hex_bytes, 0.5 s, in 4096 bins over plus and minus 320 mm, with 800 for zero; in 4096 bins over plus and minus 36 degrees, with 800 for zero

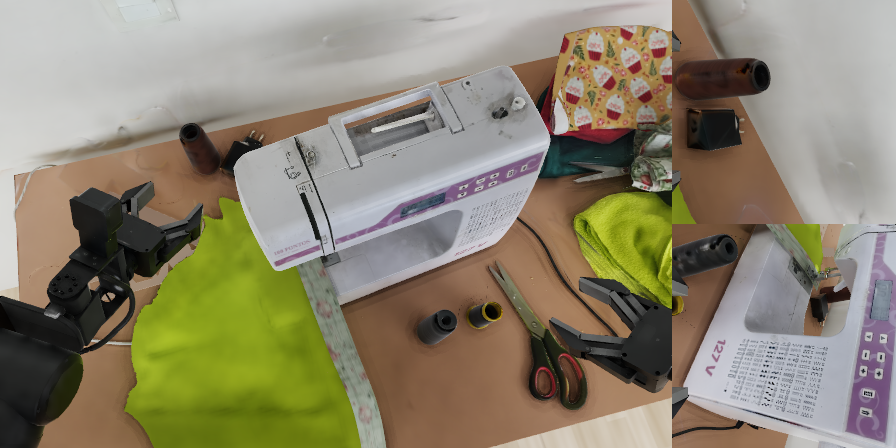R 296 632 98, -65 50 57, 65 0 76, 60. L -235 691 263, 35 46 82, 92 0 -40, 76. Camera 808, 0 95 31, 100 0 0

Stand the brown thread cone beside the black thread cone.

8008008008008008006F88537618F594680C763497
